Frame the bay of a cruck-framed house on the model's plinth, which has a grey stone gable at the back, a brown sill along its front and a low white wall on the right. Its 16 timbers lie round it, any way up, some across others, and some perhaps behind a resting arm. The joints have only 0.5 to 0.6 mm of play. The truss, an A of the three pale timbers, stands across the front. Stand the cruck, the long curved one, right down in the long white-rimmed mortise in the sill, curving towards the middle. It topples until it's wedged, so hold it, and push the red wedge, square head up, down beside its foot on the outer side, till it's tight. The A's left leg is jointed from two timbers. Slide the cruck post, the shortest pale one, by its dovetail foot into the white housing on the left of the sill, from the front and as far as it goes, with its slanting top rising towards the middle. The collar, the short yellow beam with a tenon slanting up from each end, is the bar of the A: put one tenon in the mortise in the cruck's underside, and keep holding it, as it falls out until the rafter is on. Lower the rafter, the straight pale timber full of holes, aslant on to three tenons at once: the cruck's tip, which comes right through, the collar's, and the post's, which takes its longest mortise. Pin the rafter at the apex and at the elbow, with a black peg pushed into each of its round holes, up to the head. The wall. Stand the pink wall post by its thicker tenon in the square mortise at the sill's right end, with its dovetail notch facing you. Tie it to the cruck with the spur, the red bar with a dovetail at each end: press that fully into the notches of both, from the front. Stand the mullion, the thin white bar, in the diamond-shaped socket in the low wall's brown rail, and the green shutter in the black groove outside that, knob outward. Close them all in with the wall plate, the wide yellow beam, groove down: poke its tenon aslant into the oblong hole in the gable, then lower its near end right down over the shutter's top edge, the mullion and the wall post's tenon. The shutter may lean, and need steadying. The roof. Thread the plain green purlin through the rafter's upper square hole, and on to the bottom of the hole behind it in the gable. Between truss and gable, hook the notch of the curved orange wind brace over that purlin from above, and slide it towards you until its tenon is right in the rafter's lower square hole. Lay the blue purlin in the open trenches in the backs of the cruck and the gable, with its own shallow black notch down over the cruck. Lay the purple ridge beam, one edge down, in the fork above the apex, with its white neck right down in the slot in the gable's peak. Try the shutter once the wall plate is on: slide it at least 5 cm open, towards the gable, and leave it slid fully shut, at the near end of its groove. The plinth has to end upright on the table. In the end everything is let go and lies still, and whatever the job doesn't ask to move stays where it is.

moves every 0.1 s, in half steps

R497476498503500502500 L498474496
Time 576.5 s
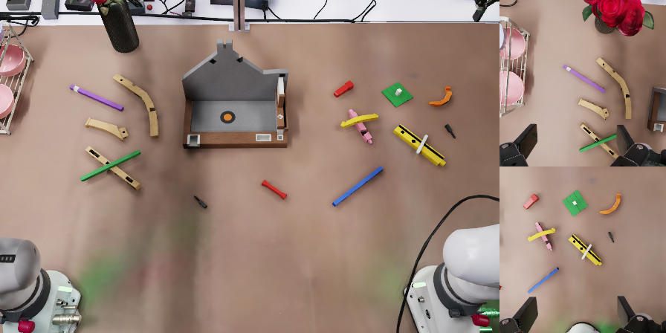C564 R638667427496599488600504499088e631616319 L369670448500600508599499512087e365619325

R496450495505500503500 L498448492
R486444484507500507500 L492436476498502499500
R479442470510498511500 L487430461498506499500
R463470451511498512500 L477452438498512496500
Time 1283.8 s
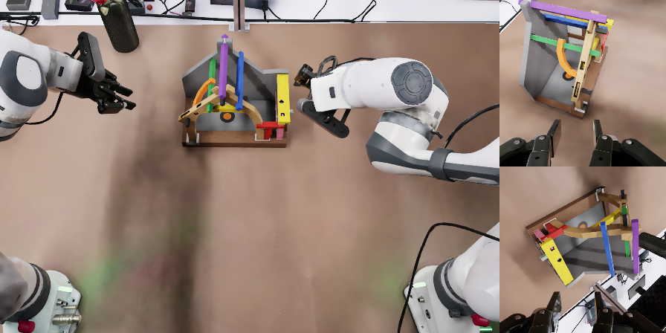C564 R531692401464575555420445523041e640614293 L425710404561577521533499406039e352615287

hold
hold
hold
hold
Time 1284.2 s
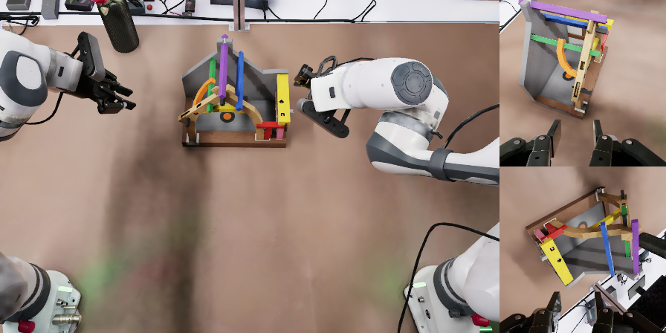C564 R531692401464575555420445523041e640614293 L425710404561577521533499406039e352615287

hold
hold
hold
hold
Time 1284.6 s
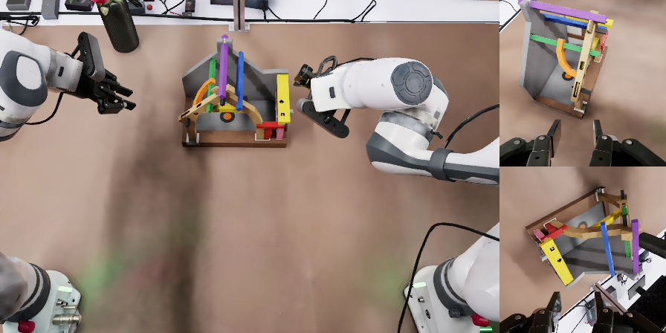C564 R531692401464575555420445523041e640614293 L425710404561577520533499406039e352615287

done
